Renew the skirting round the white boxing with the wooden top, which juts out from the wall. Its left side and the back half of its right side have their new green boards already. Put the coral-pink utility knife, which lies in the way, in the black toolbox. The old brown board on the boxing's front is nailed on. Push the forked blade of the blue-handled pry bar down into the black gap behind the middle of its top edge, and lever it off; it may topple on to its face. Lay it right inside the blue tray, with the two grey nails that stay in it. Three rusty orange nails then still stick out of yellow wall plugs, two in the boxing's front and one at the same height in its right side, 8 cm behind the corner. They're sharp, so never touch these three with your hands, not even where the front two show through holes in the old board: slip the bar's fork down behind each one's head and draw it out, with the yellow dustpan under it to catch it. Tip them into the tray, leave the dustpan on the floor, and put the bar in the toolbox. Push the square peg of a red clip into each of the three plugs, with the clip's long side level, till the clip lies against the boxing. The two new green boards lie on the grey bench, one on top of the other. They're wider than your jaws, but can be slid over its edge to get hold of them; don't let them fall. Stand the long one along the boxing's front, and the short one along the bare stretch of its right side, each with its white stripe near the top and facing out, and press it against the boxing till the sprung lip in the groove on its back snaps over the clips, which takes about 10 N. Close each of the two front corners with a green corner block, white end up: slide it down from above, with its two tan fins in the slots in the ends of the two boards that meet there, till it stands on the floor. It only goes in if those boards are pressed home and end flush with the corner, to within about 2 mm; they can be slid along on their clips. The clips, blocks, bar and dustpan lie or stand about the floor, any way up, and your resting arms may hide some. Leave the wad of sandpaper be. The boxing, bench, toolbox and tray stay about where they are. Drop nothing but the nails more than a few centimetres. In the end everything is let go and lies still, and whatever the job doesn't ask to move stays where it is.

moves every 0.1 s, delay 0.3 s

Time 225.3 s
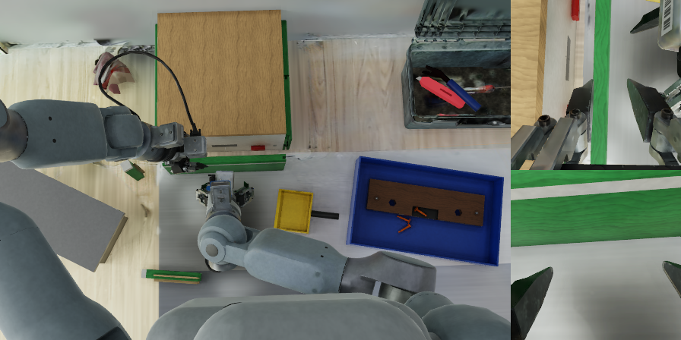C580 R482823301497586551600501504092e568734236 L472793309545589503509499400030e406644285

R503509508 L478496500499494504507
R500505509 L469497499498492506506
R501505510 L464496498498491507500
R501503507 L478496500499494504500
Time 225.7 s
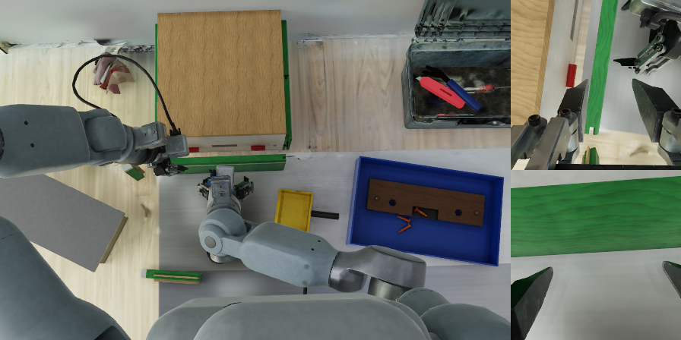C580 R482831305498585552600500504092e564734238 L460791308537593505520497402038e401639281

R501501507 L478497499499494504506
R500500508e499497512 L470497499499492506506
R501500509e500496514 L464496499498490507505
R501499507 L478496499499494504500
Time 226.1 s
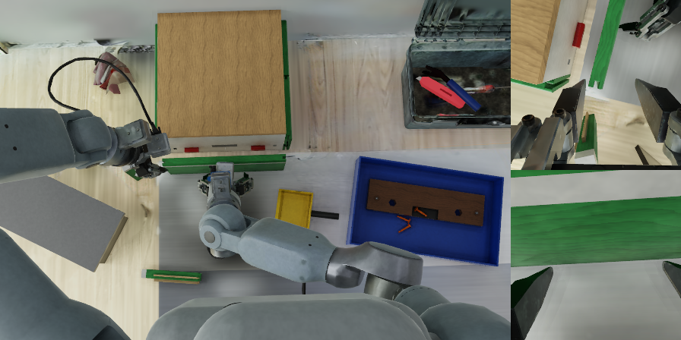C580 R482833308498585552600500504092e562733240 L448790307529596506530497405044e398636277

R502500507 L478496500499494504500
R502500508 L470497499498492506500e498491496
R501500509 L463496500499491507500e498490495
R501499507 L475497501500494505500
